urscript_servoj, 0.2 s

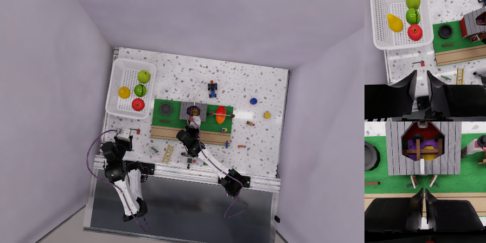R joints 56 106 72 -26 34 46, 300 5 72, 70 2 -72, 1 -100 -2, 3. L joints 26 47 61 -60 25 23, 205 337 238, 75 -10 -65, -13 -99 0, 25. Camera 274 52 1429, 4 1 -100, 13 -99 -1
servoj([0.9749, 1.8428, 1.2594, -0.4564, 0.5944, 0.8027]) # right
rq_move(247) # right
servoj([0.4523, 0.8148, 1.0701, -1.0549, 0.4307, 0.4029]) # left
rq_move(181) # left

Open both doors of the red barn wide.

servoj([0.9612, 1.8913, 1.3034, -0.4468, 0.5823, 0.7741]) # right
rq_move(182) # left
